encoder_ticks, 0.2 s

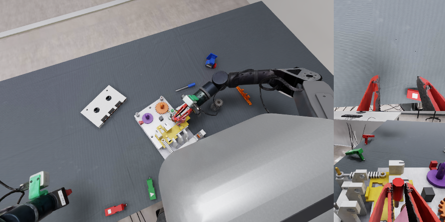R joints 14 137 -80 60 -42 -95, 360 -55 135, -24 94 -26, 97 24 -1, 11. L joints -34 84 -34 14 71 -51, 258 408 176, 24 -10 -97, -3 -99 10, 36. Camera 169 76 773, 34 -15 -93, -40 -91 0
2204,3612,1136,2726,1571,967,11,1657,2998,1661,2205,2855,1472,36

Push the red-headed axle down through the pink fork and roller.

2221,3599,1166,2719,1583,999,0,1657,2998,1661,2205,2855,1472,37
